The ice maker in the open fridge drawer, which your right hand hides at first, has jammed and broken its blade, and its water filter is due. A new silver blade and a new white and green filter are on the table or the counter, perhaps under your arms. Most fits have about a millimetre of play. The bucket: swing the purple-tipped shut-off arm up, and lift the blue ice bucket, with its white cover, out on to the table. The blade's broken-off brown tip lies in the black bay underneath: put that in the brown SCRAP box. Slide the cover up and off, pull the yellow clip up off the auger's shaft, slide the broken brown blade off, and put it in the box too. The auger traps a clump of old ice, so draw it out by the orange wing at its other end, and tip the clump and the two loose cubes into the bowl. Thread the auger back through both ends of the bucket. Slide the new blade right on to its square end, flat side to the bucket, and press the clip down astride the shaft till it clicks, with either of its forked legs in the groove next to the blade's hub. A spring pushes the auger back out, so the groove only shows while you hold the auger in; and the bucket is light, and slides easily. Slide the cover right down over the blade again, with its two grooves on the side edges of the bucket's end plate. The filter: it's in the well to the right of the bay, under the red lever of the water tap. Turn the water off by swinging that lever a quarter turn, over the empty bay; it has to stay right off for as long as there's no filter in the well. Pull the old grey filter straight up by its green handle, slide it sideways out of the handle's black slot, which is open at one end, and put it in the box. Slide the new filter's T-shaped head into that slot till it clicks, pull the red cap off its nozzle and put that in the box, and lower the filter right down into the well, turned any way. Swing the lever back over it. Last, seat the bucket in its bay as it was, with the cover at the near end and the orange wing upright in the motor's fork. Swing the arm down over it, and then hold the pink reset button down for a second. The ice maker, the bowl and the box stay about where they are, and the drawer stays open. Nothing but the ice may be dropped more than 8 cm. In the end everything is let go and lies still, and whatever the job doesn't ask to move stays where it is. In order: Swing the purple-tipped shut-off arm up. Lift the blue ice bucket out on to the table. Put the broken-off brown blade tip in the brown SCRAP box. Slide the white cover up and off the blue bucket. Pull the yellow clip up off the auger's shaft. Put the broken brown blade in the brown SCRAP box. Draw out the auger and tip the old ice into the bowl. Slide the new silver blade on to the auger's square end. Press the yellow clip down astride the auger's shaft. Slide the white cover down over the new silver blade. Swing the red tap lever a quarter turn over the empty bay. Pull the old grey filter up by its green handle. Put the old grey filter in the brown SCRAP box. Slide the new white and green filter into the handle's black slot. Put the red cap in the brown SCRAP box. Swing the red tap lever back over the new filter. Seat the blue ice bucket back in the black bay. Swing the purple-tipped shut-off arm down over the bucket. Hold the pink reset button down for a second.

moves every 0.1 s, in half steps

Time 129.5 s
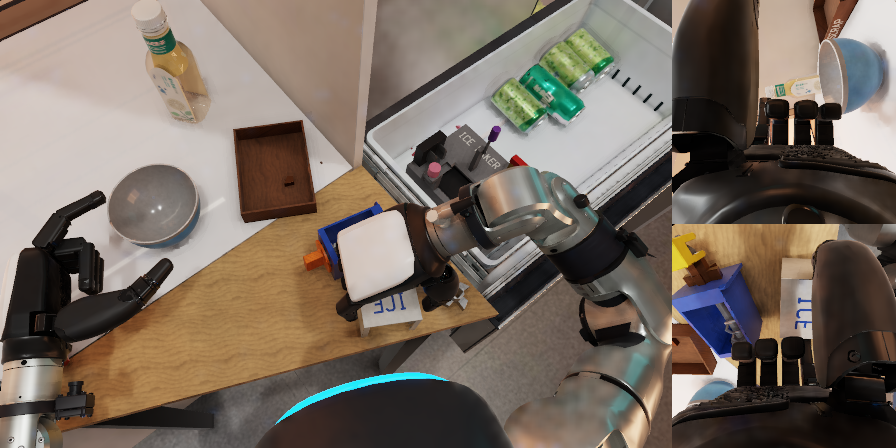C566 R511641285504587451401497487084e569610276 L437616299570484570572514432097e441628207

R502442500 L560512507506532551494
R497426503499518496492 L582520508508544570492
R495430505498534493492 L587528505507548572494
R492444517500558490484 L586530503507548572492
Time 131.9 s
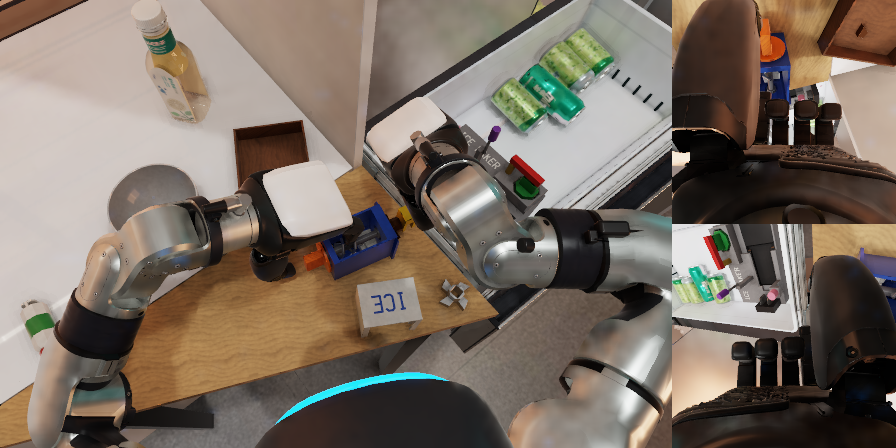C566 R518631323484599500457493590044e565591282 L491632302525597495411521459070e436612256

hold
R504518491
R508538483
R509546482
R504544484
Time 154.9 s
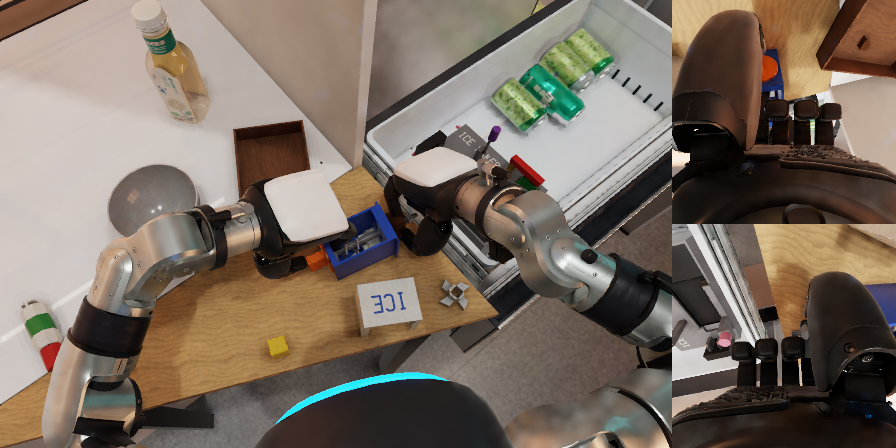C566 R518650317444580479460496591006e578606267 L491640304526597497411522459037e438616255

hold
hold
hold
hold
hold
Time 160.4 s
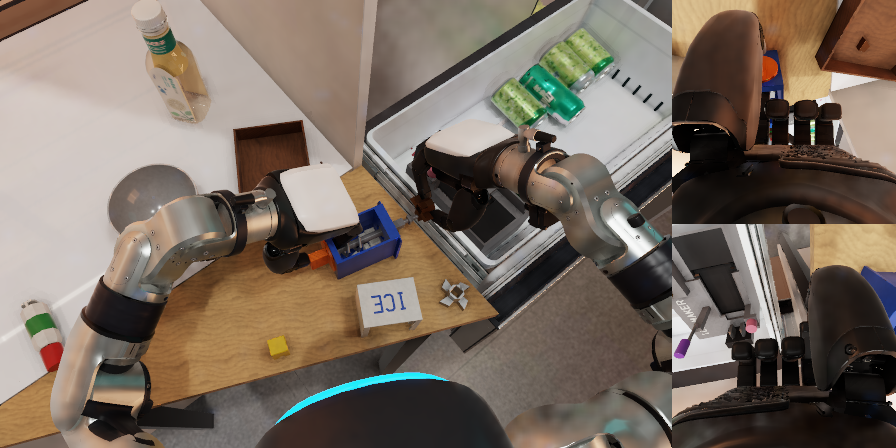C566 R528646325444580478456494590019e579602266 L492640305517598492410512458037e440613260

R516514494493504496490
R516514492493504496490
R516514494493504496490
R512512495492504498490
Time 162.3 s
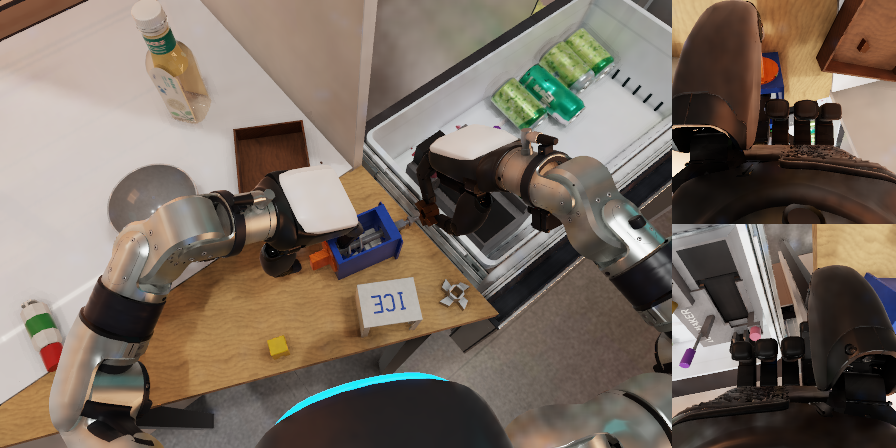C566 R530648324445580477458498591018e579602265 L491640304517598492410512458056e440613260

L501496502502500500506
R507484504 L503466503
R515466508 L503438503
R506448516508496500490 L482438498492502482496
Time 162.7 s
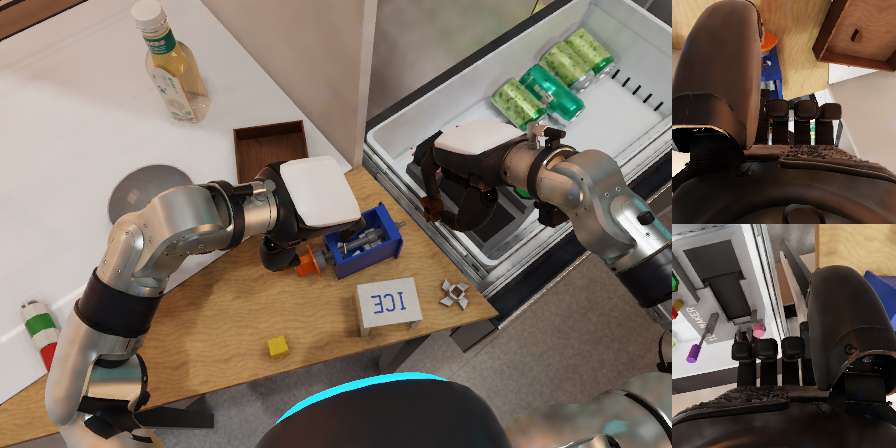C566 R531644325445580477458497591018e580601265 L491634304517598492409512459058e440610261

R494438525518492500490 L459456492484506465500
R473444543541484500490 L436474484470500445492
R461452558561478496490 L430478475463494433493
R452454554576474492490 L443472474455476433491
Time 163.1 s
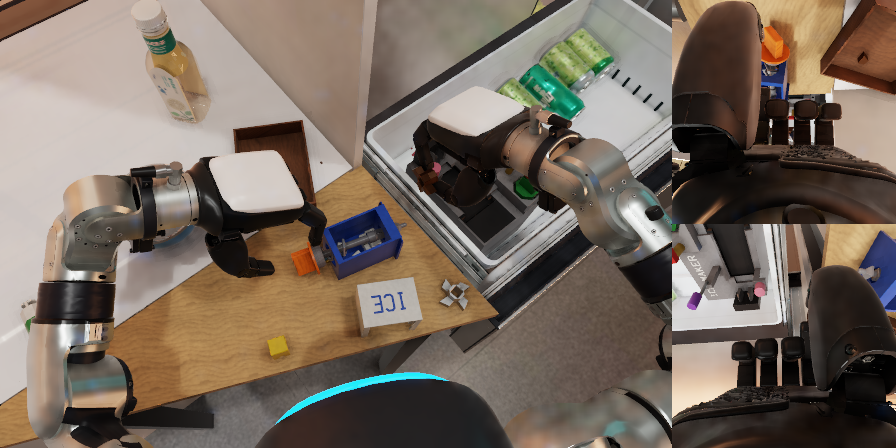C566 R526635332446584493450475583018e579600266 L481630301545586475417529452052e437610257

R445452540579474489490 L460464480451464441494
R434448508580474487490 L482464487448452452492
R424438492580474485490 L501468496446446460494
R407434469576470477490 L519476505452438470493
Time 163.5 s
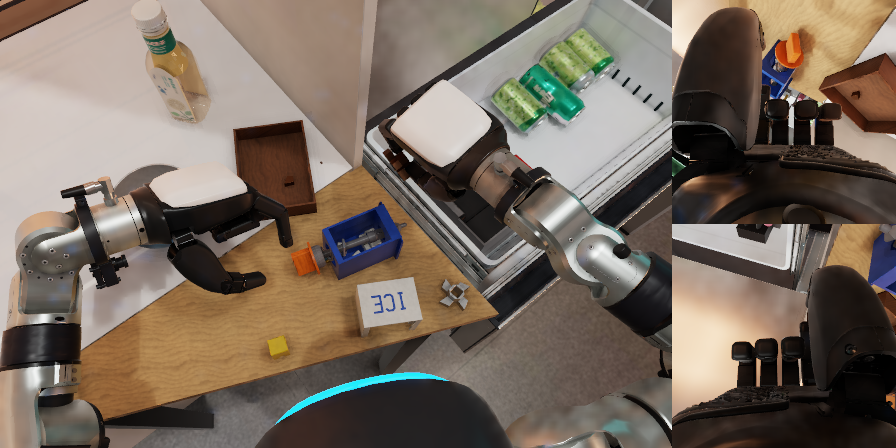C566 R515627333453585523435449556018e579603265 L476627299574560470445529422039e431611247

R396434456571468472490 L532482514455432474500
R386458470550468465490 L536498519461426482500
R385480490535470459490 L540508522466422488500
R394520528512474450490 L532522520471418499500
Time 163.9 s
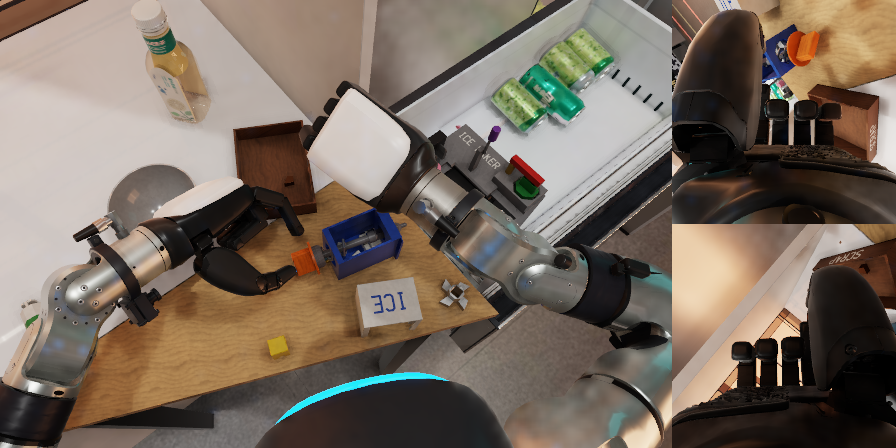C566 R493616329460582540417448523018e570605276 L483626301588547494487512402036e426608236

R412558555496478441490 L523534514476416506500
R428584575480486439490 L506550508479414518500
R439596582471490441490 L493562502479416526500
R452594569467494449490 L480554497485444527500
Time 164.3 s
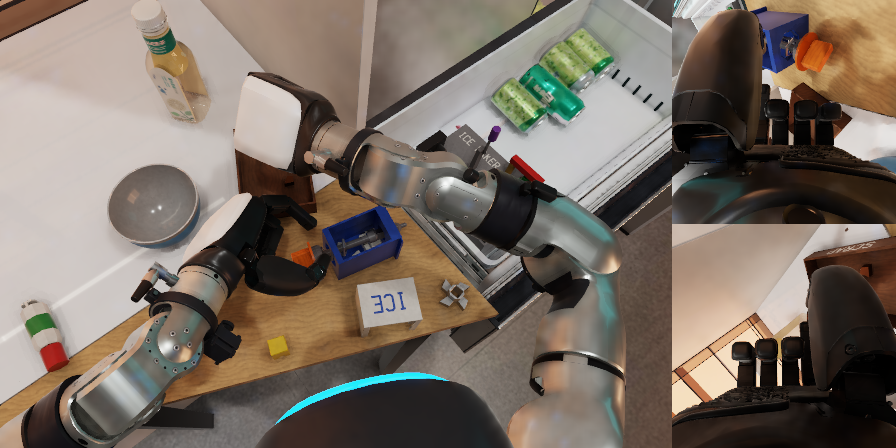C566 R477626340484594529404478516018e550600289 L489630303582549529533501405036e428611241

R467586560470498455490 L468550486487476526500e513506532
R484578541477500468490 L456524502498486518500e482468487
R495576528485500478490 L482506508501494504500
R504548516495500488490 L499502506
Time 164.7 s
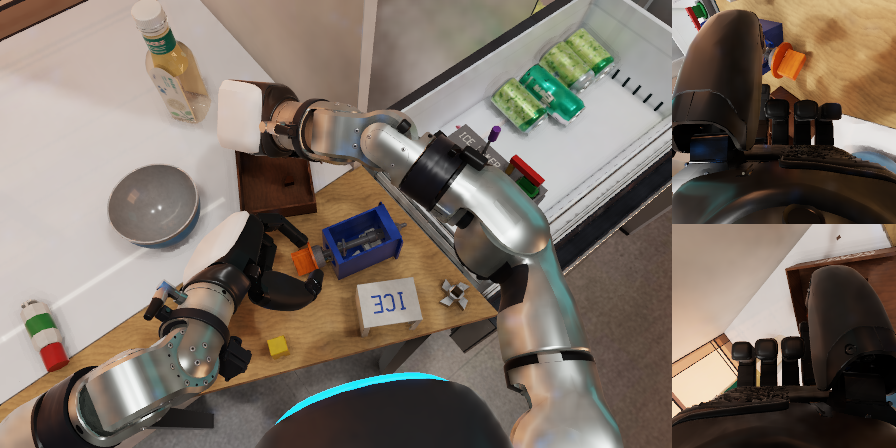C566 R474640346499599515402496517018e535596292 L486634301576557531538500407036e429610245

R504518509502500492490 L491502512
R499498504503498495490 L486498513503494503500
R498498501 L492500508
R498496501 L497500503
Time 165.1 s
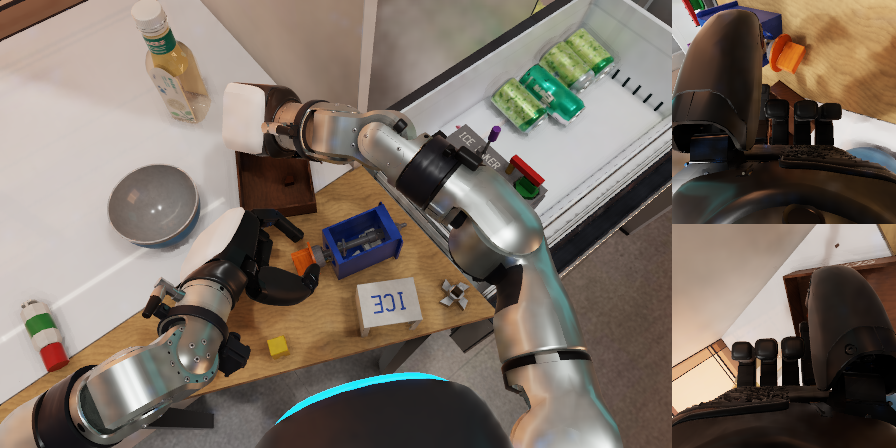C566 R475642347501599515402498518018e534596292 L485634302575557534540502408036e429611245

R494492501
R494494499
R496498499
hold
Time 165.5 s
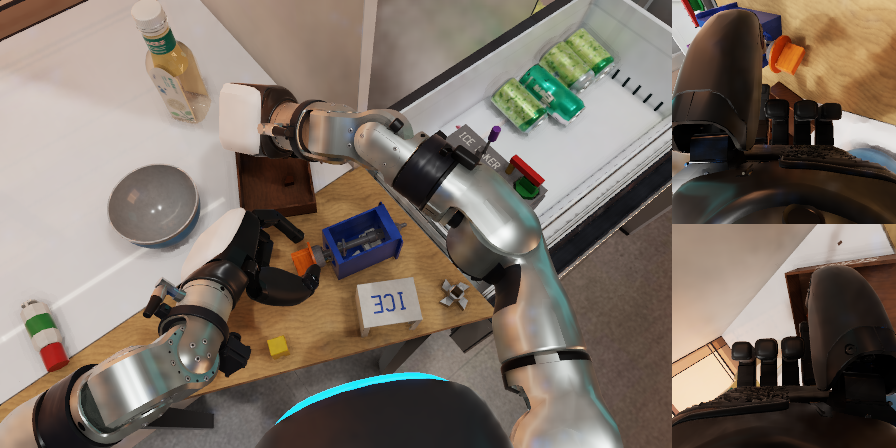C566 R474641347501599516401499516018e533596292 L485634302575558533540501408036e429610245

hold
hold
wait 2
R502514500
R501528502
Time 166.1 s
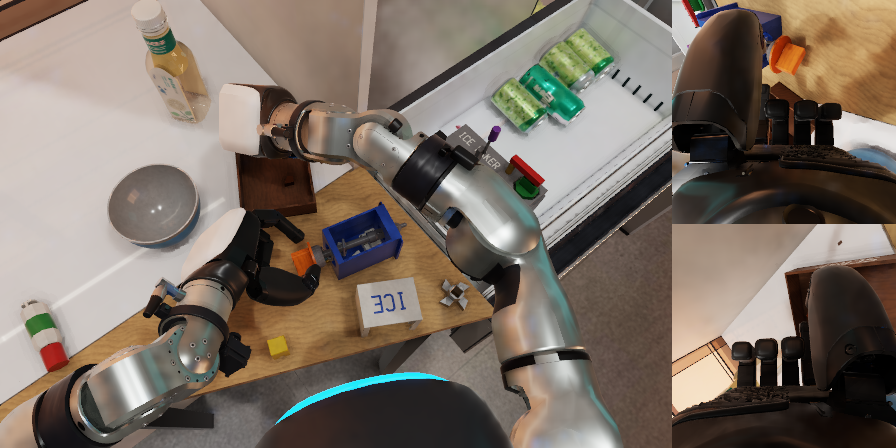C566 R474642347502599516401499516018e533596292 L485634302575557533540501408036e429610245

R503540505502502500490
R501544504
R503528505
R500512500
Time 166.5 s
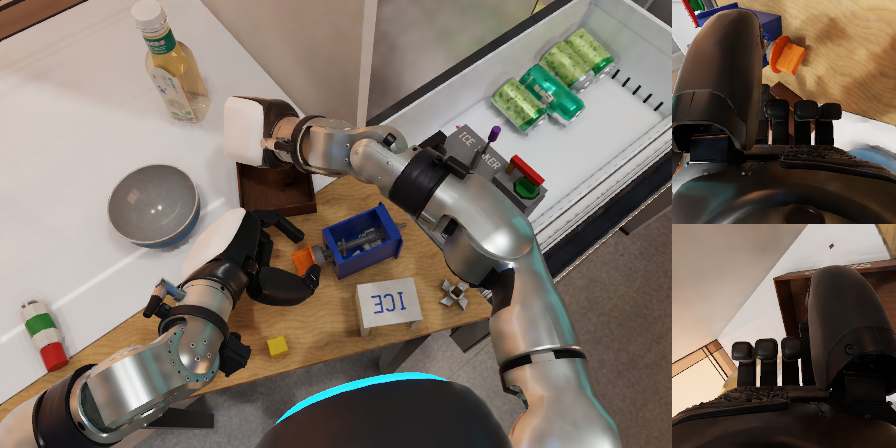C566 R474647348502598517401499517018e533599291 L485634302575557533540501408036e429610245

R501506502500500500522
R502506500500500500522
R504506501500500500513
R504502501500500500505
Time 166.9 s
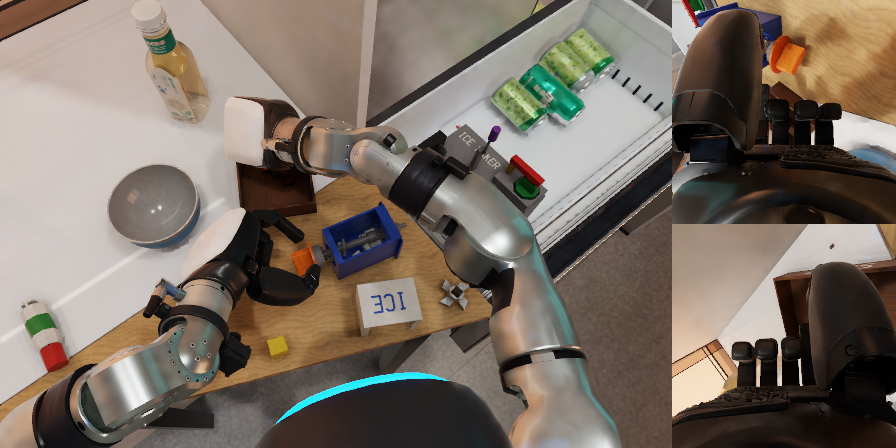C566 R474648348502598517401499516028e533599291 L485634302575557533540501408036e429610245

hold
hold
hold
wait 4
R500468500
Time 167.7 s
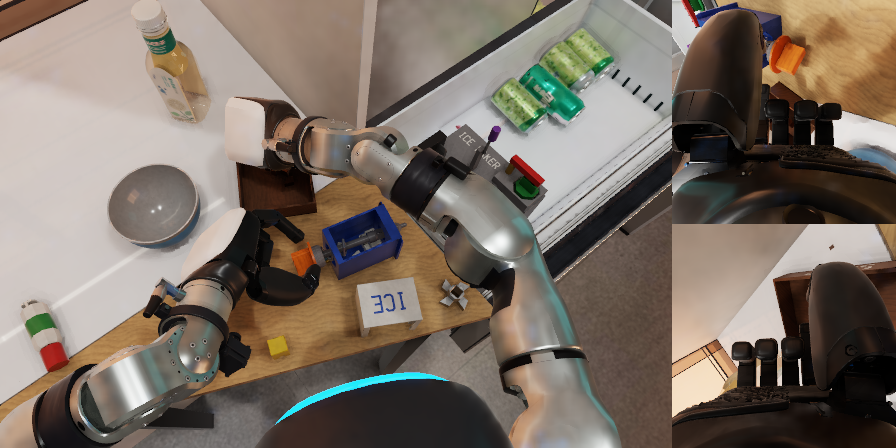C566 R474647348502598518401499517028e534599292 L485634302575557533540501408036e429610245

R500436498
R514422477491506512509
R522428452482512524509
R538438419472520540517
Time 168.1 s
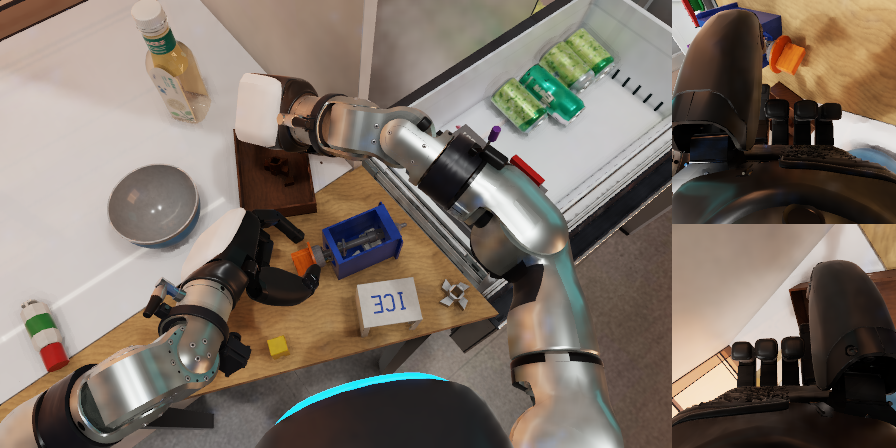C566 R481637345497599512403494525035e542597291 L485634302575557533540501408036e429610245

R545448394465524549515
R555446384459530556520
R552440381459530560516
R552444396454534561521
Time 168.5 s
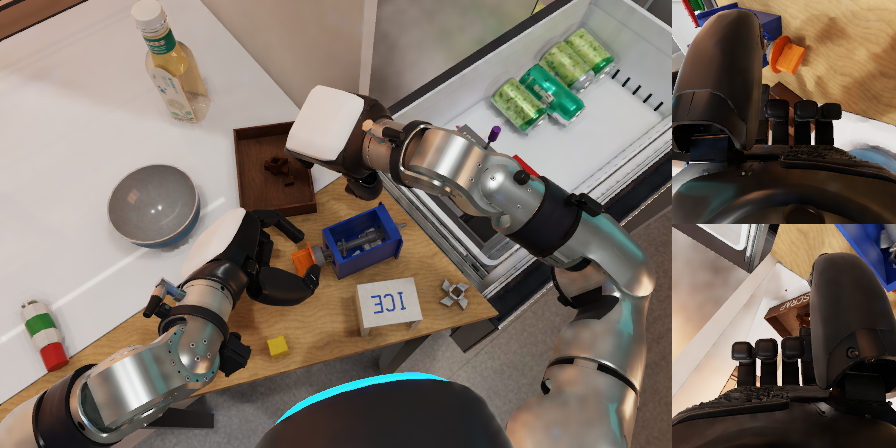C566 R494632327468594490416477549055e562603284 L485634302575557533540501408036e429610245

R555450411453536558517
R546460437447536555517
R541468459444534550511
R534478479441532549508
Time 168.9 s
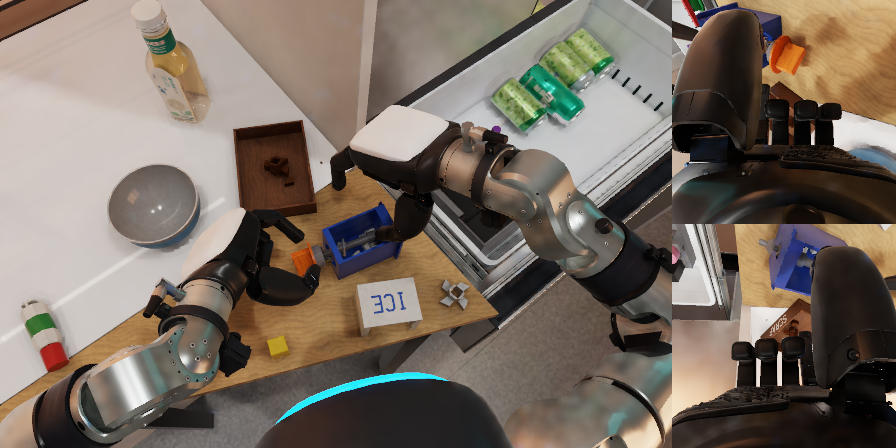C566 R503629316439574472438477575070e574606272 L485634302575557533540501408036e429610245

R537490491437532546505
R539506499436532544505
R537516501436530544505
R524510502457518531505
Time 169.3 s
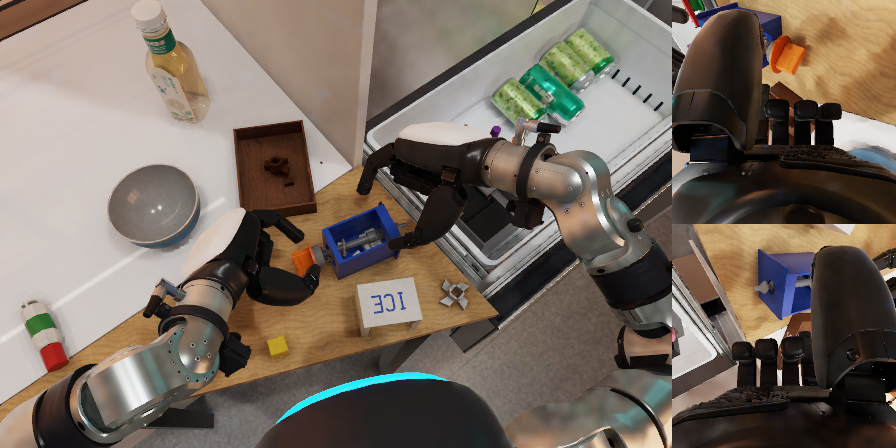C566 R510632317418544464458496591070e576610267 L485634302575557533540501408036e429610245

R510500500482508516500
R501494496497500505500
R498494493
R498496493
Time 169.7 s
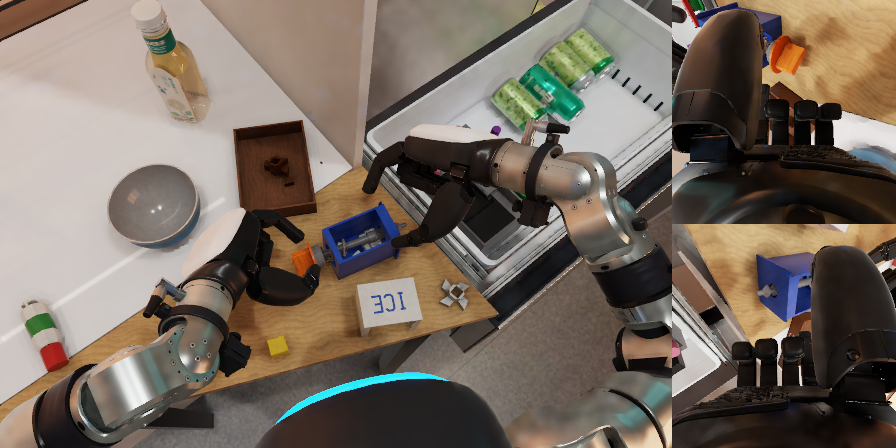C566 R511632317415539464460498592070e576611267 L485634302575557533540501408036e429610245

R497496495
R497496495
R497498495
hold
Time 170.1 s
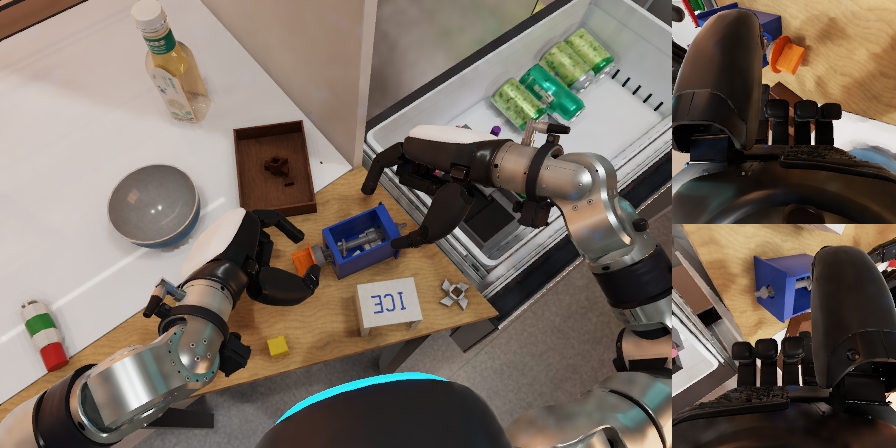C566 R511631316415538463460498592070e576611267 L485634302575557533540501408036e429610245

hold
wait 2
R500524500
R500546500
R500556500500500500495
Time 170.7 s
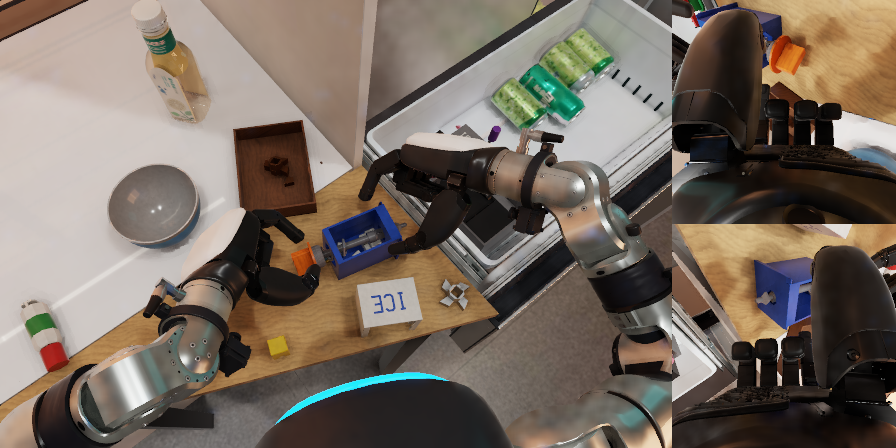C566 R510635316415536463459498591070e576613266 L485634302575558533540501408036e429610245

R502554500500502498495
R500534500
R502518500
R501508502
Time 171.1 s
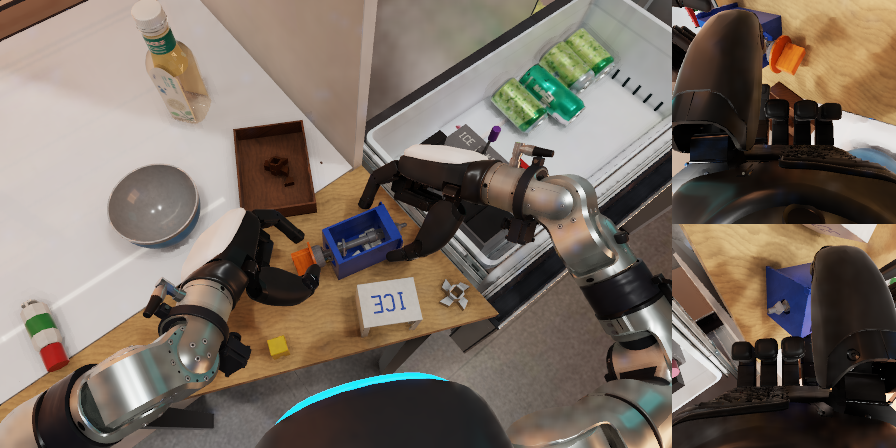C566 R510640316415537463460498592070e576615264 L485634302575558533540501408036e429610245

R501506502
R501506502499500498468
R500504500499500498468
R500502500500500500488
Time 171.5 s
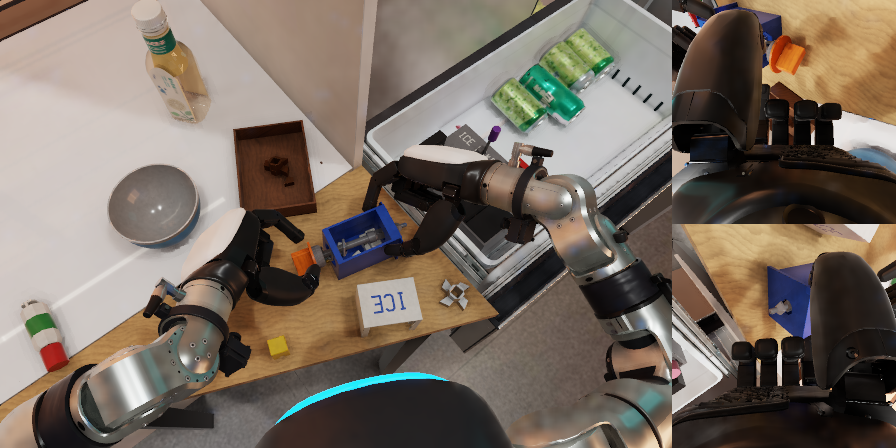C566 R510641316415537463460498592053e576615264 L485634302575558533540501408035e429610245

R500502500500500500490
R500502500500500500490
R500502500500500500490
R498502501500504500490
R497504505500510500490
R497502503500508500490
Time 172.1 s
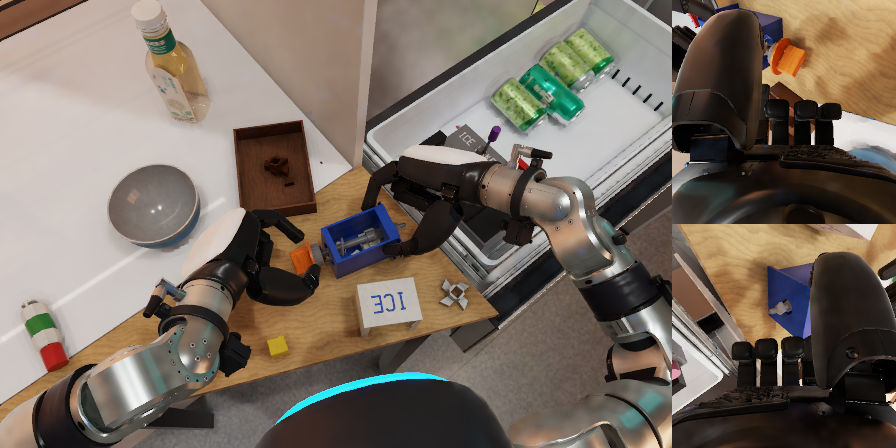C566 R510641316414537465461498592053e576616264 L485634302575558533540501408035e429610245

R499502504
hold
hold
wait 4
L491518504501506496509
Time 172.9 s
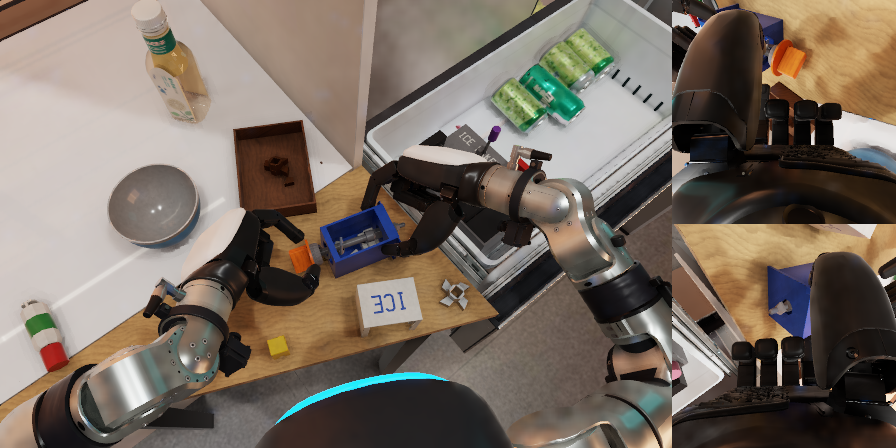C566 R509641316414537466462498593053e576616264 L485635302575557532540500408035e429610244

L481536510499514494509
L477538519506516493509
L491532520508520494509
L502528515507514496507
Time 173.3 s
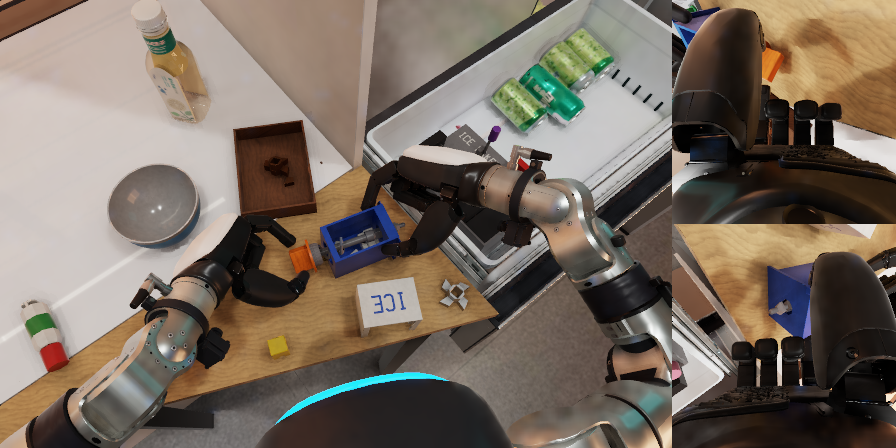C566 R509641316414537466462498593053e576616264 L481643304580555527533497406040e427611236

L508524510504508499500
L513524505
L516524502
L512514501
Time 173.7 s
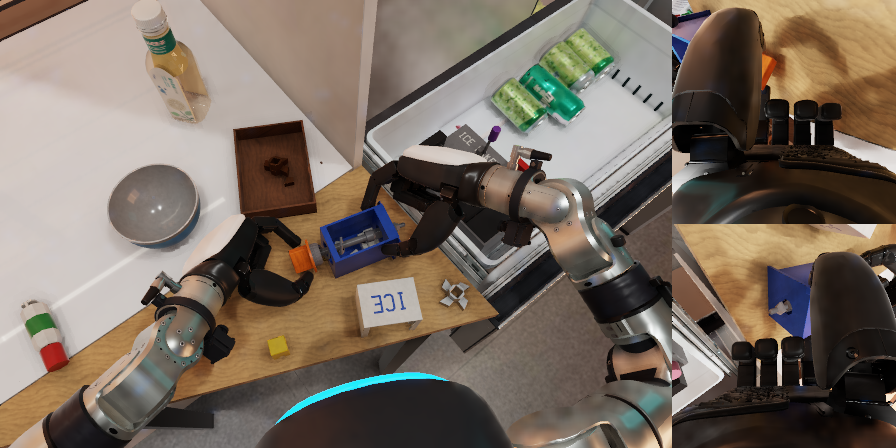C566 R509641316414537466462498593053e576616264 L483648305580554525531498405041e428613236

L506506501
hold
L504498499
L506496499502502499460
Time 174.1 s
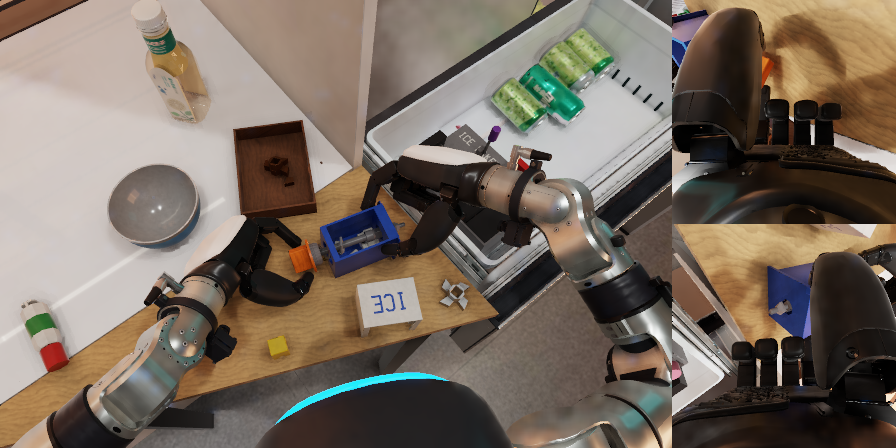C566 R509641316414537466462498593053e576616264 L482648305580555525531498405041e428614236

L506496499502502499460
L504496501502500499481
L502496500502500499493
L502494500502500499493
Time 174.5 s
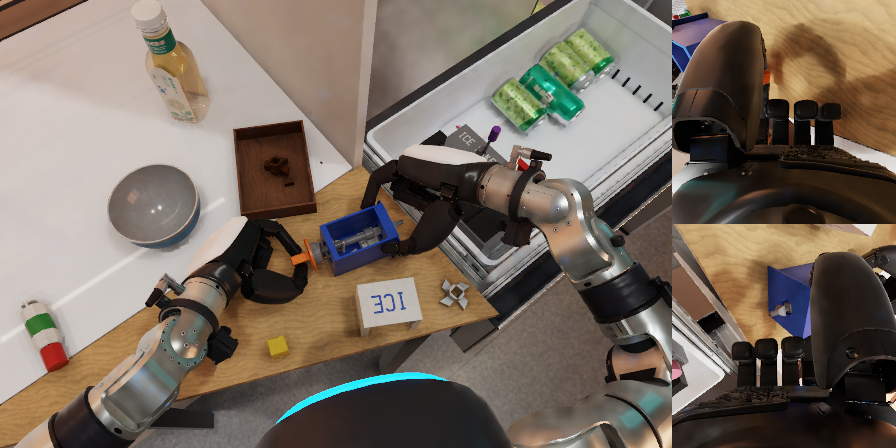C566 R509641316413537466463498593053e576616264 L483649305580554525531498405013e428614236

L502494500502500499493
L500496500
L501496502
L501496502
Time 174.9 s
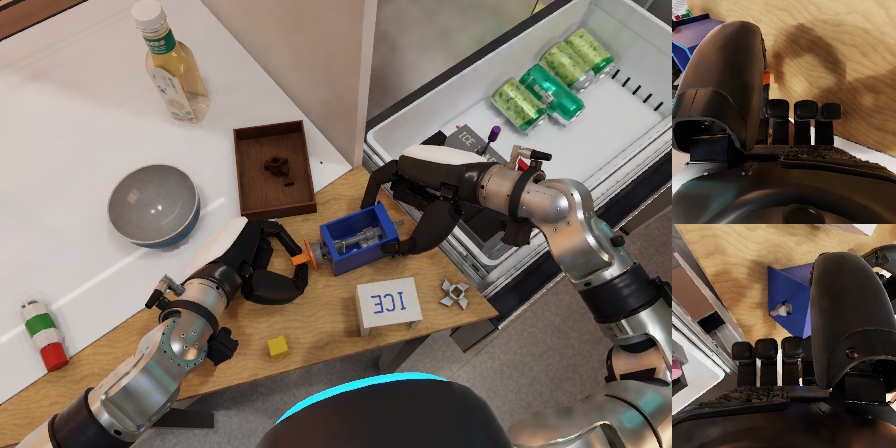C566 R509641316413537466463498593053e576616264 L483648305580554526531498405013e428615236

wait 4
Le511526497
Le523552491
L498498501
L489500501
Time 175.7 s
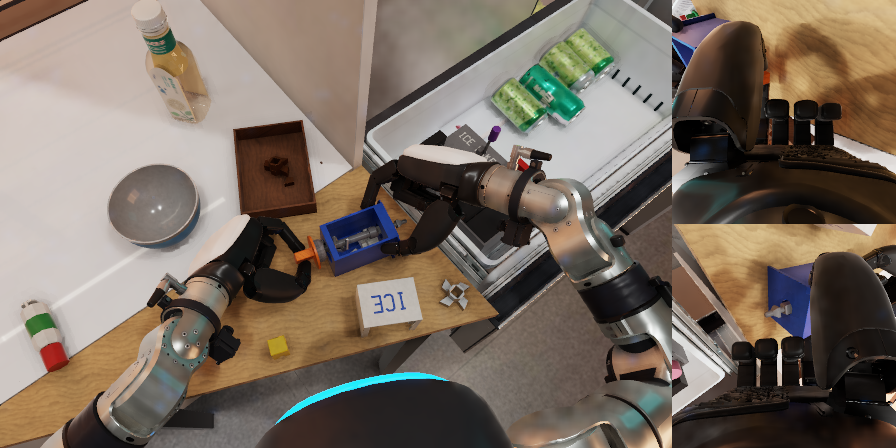C566 R509641316413537466463498593053e576616264 L484647306581553526531500405012e431620235

L492504498
L499508498
L499508496
L497508495
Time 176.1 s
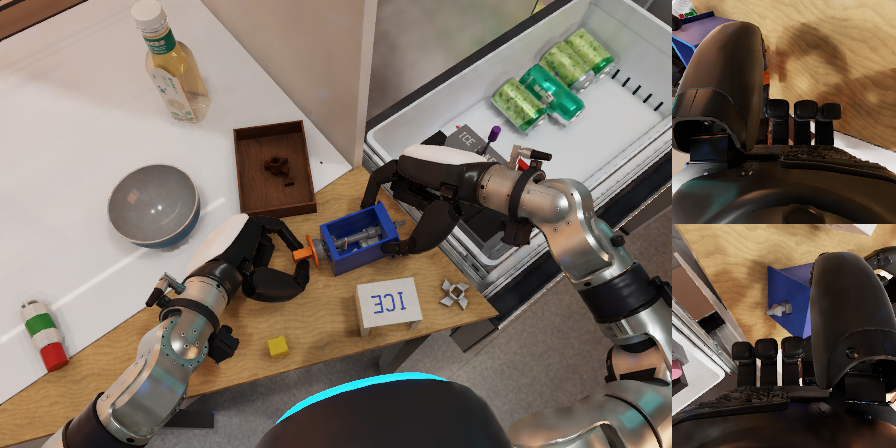C566 R509641317413537466463498593053e576616264 L484647306581553526531500405012e431620235

L499506498
L499504498
hold
hold
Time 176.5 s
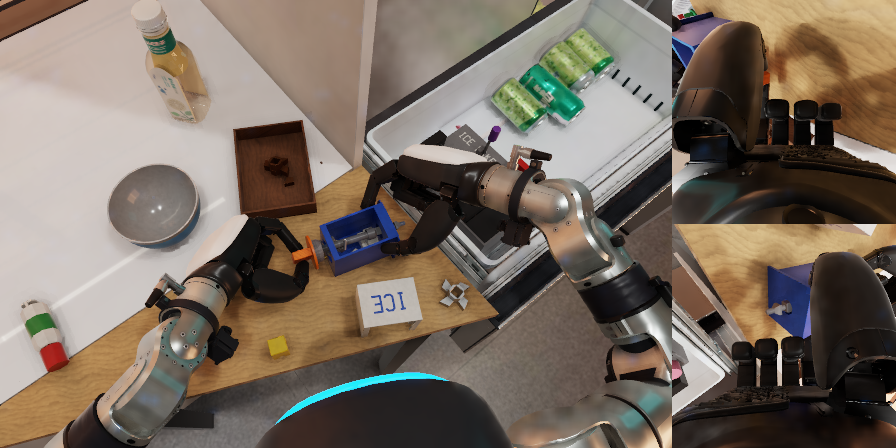C566 R509641317413537466463498593053e576616264 L483647305581553526531499405012e431621235

hold
hold
L492502492497496503493
L483502484497492505493
L477502478494490507493
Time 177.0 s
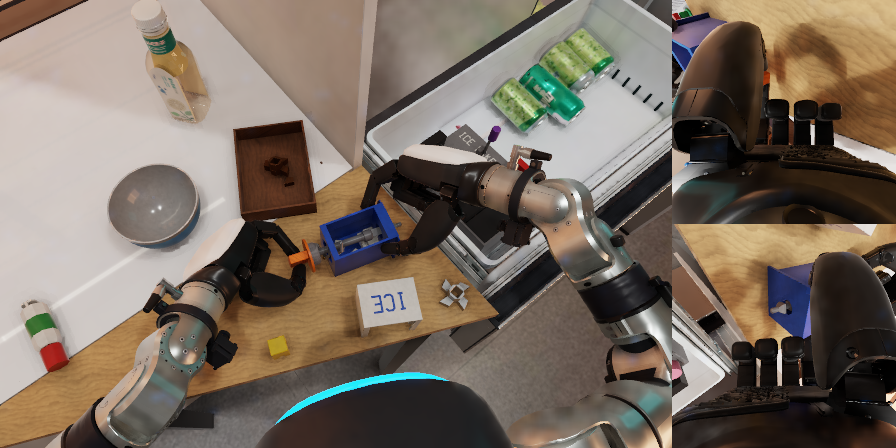C566 R509641317413537466463498593053e576616264 L482648304579555527533499406012e430620233

L474500479495492505493
L466498479495494503493
L458496479
L455490481497498497493
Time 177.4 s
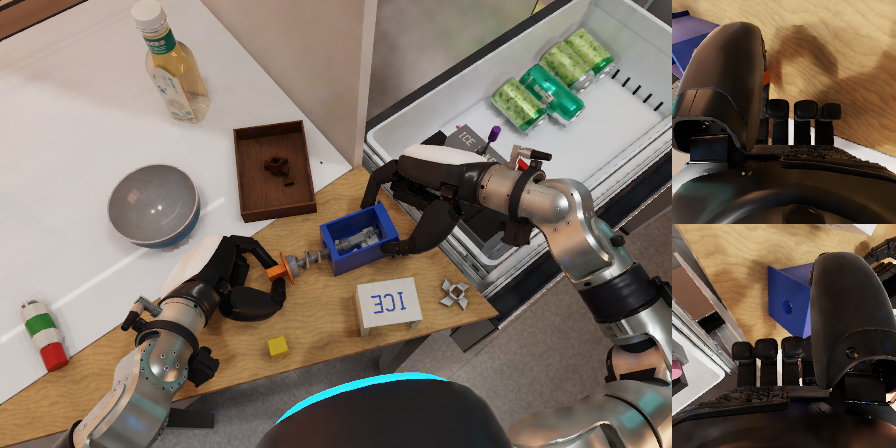C566 R509641317413537466463498593053e576616264 L474649299575559528538496408012e428617227

L461482484
L462480489499502494494
L463478491499504494494
L463478491499504494494
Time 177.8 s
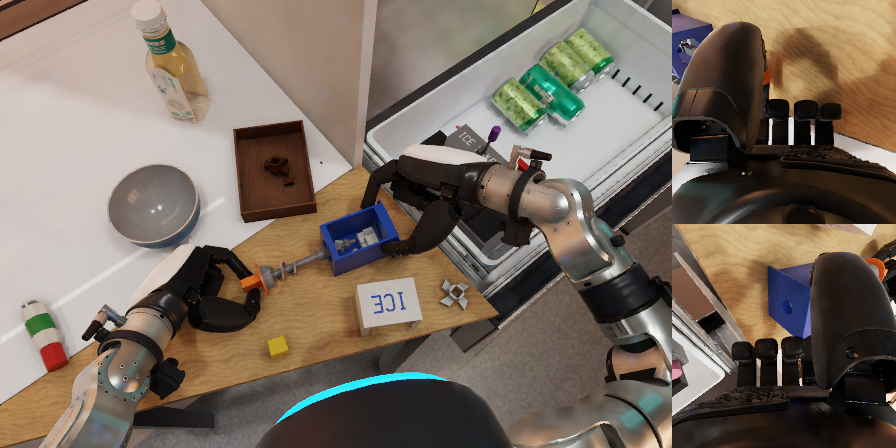C566 R509641317413537466463498593053e576616264 L467649296576559527538492408012e427612221

L462480489499502494494
L463478491499502494494
L468478494501502494494e498472481
L474478498501502494494e499476487
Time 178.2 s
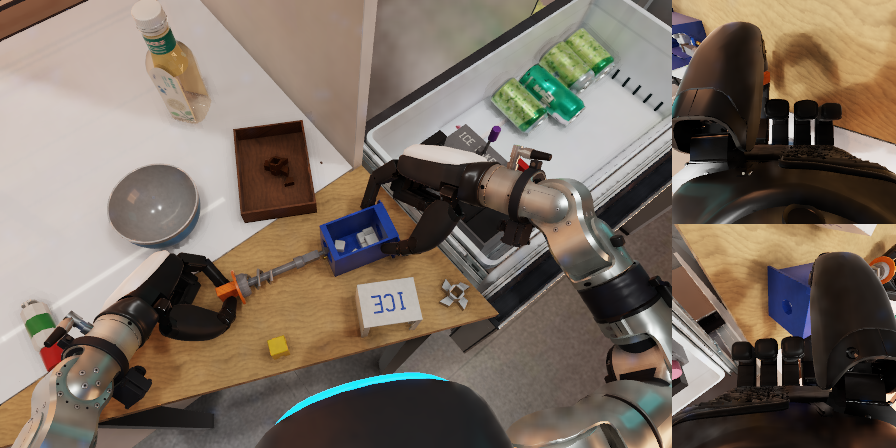C566 R509641317413537466463498593053e576616264 L459648292577559524538489408012e427607216

L485482501501502494494
L489482501501500494494
L490488500
L486488497
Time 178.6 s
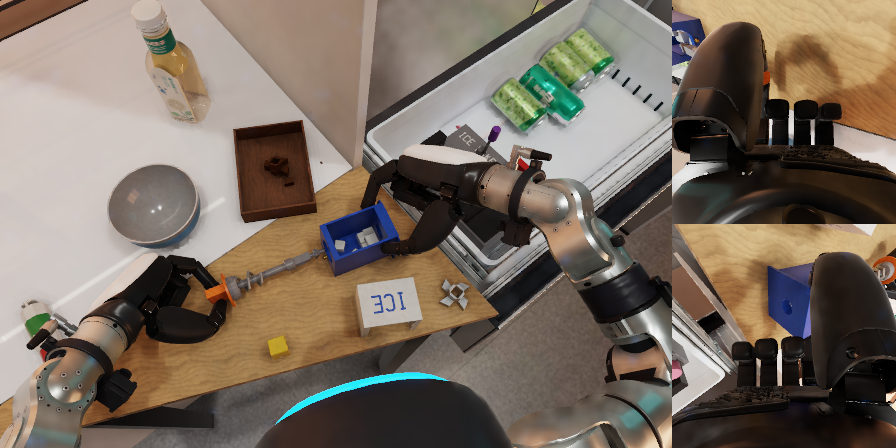C566 R509641317413537466463498593053e576616264 L456647292577559523538487408012e427605214

L486488499501502496494
L486488499
L486488499501500496494
L492490500
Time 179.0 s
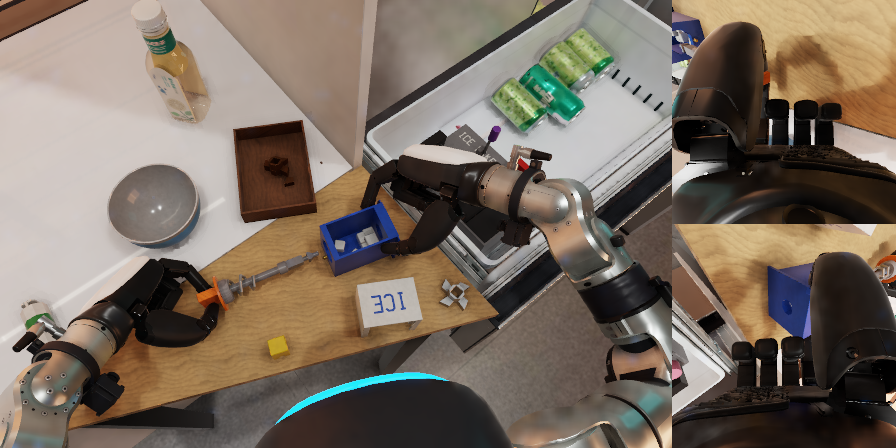C566 R509641317413537466463498593053e576616264 L454647290578558522537485408012e427605213

L497490503
L501490506
L501492504
L501492504
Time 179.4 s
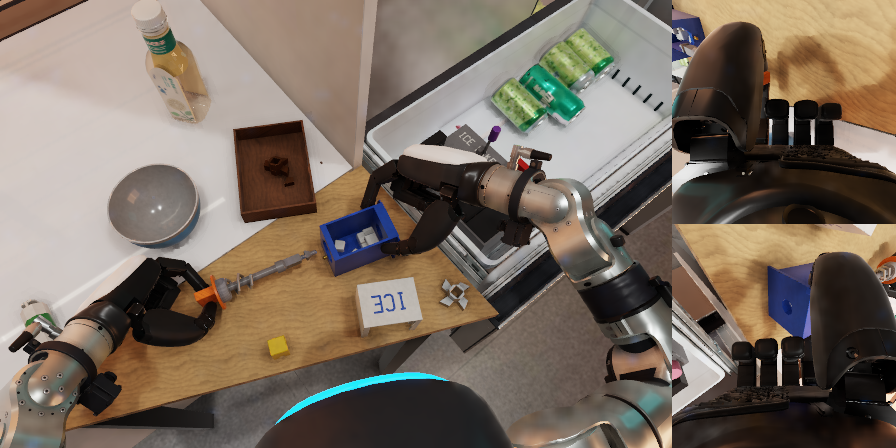C566 R509641317413537466463498593053e576616264 L454646291578558523537486408012e427604213

L501494502
L501496502
hold
hold
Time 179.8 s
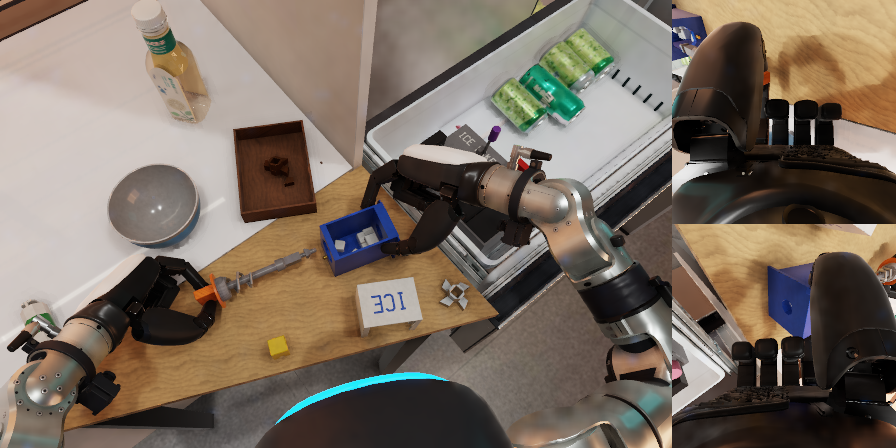C566 R509641317413537466463498593053e576616264 L454646291579557523537486408012e427604213

hold
hold
R500478498
R499456498
R489426495505496503490
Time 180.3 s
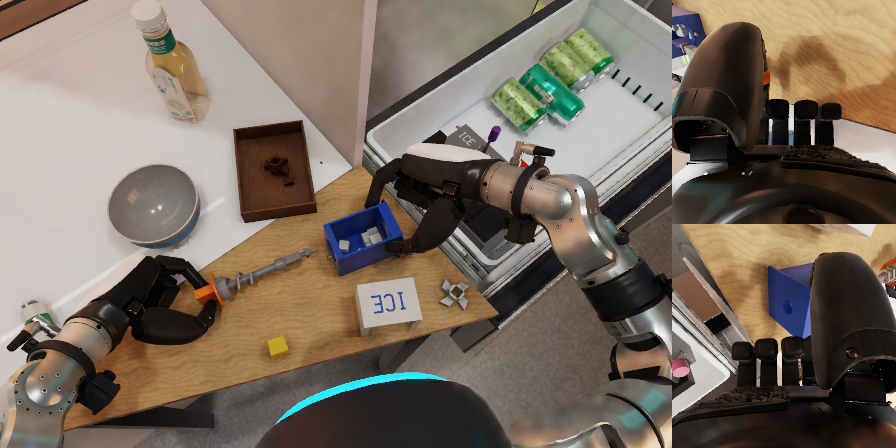C566 R511639316414539467464501593053e576614265 L454645291579557523537486408012e427604213

R474402496512492511490
R458386494523486514490
R454386493525484514490
R441394490533482510490
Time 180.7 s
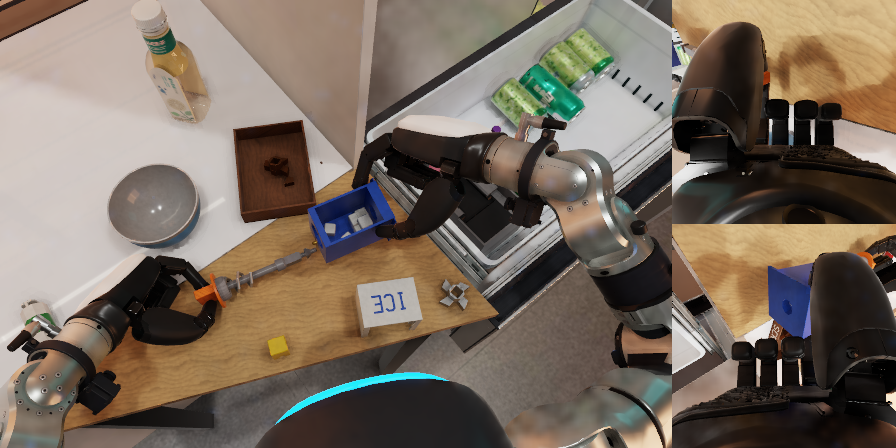C566 R505623316415539465458490590053e575610269 L454646291579557523537486408012e427604213

R429402489539482508490
R413424487547480503490
R404442489549480502490
R396460495549482500490
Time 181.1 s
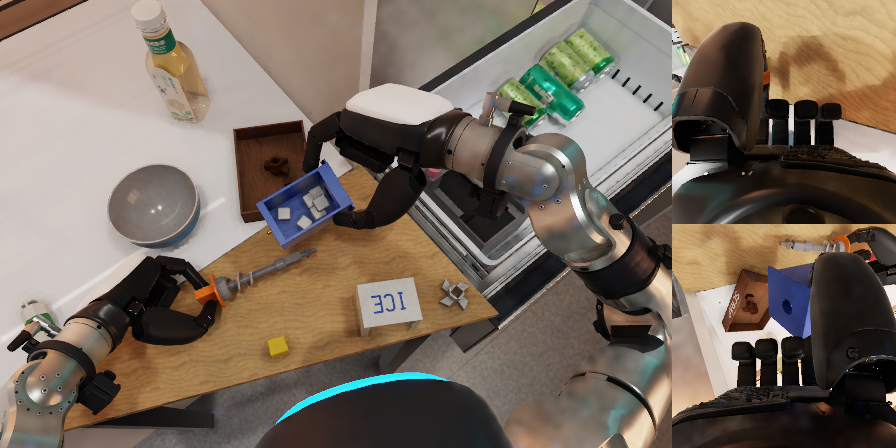C566 R490611313419547466448468579053e570607276 L454646291579557523537486408011e427604213

R392470502551482500490
R391480508551482500490
R392482513552482498490
R393482517554482499490
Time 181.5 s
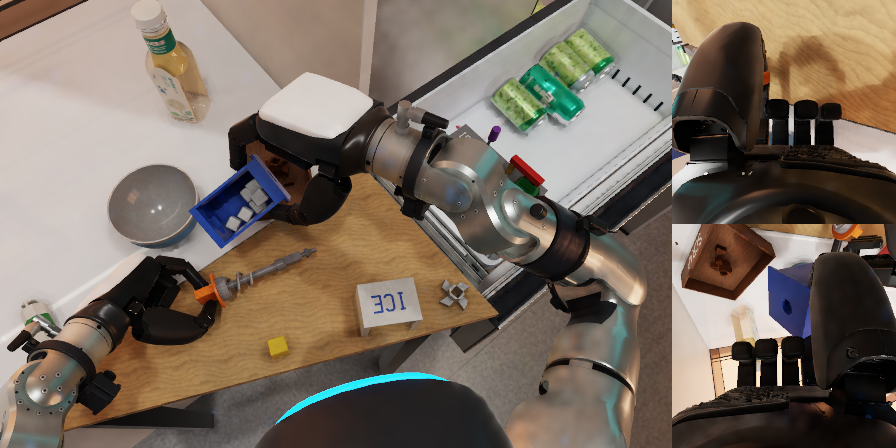C566 R473609313423556470440452563053e561606284 L454646291579557523537486408011e427604213

R392482521554482499490
R391482523555482501490
R391480523555482501490
R391478523555484501490
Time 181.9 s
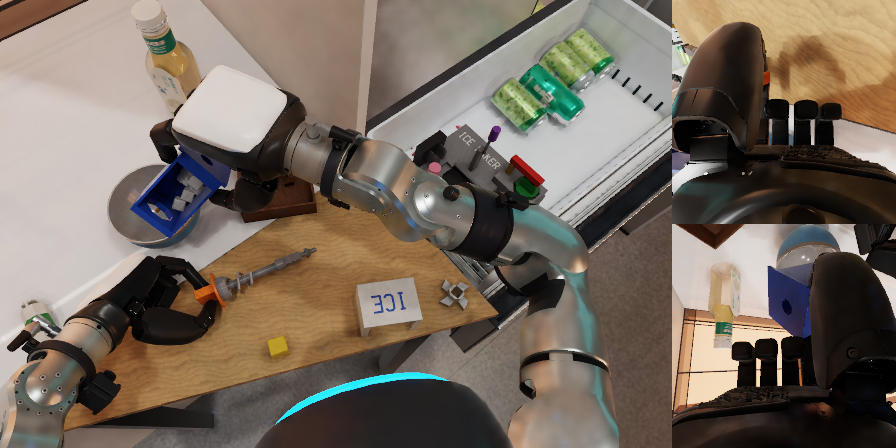C566 R453609317428567480432437537053e546604290 L454646291579557523537486408011e427604213

R394476521555484501490
R413482518555486503490
R436488517554488507490
R466496512555492511490
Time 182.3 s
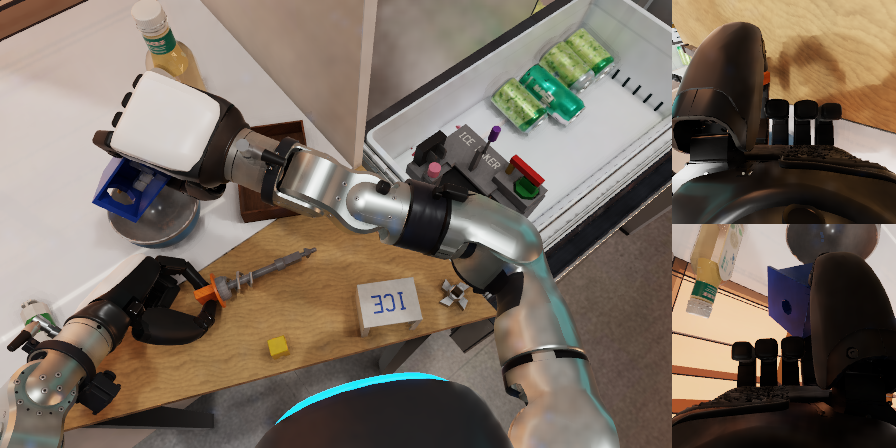C566 R440612320430571496429431514053e536604291 L454646291579557523537486408011e427604213

R484498504555492518490
R496500499559492521490
R499498498560490523490
R497490495560488523490
